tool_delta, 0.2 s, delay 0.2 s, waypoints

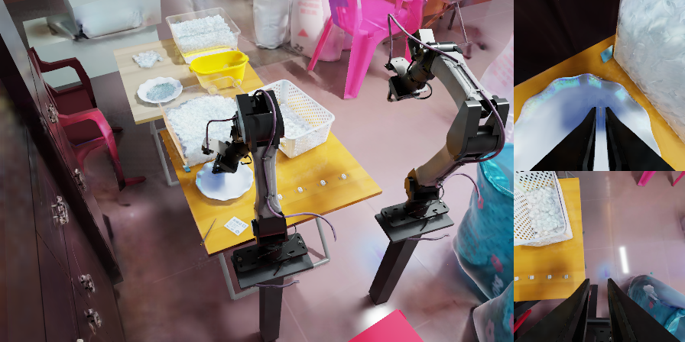R 419 732 1015, -17 87 45, 94 1 34, 23. L -142 957 928, -63 77 8, 14 1 99, 12. Camera 991, 0 72 69, 100 1 0

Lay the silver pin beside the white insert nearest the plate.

R500500500500500500500 L490498514502500498500
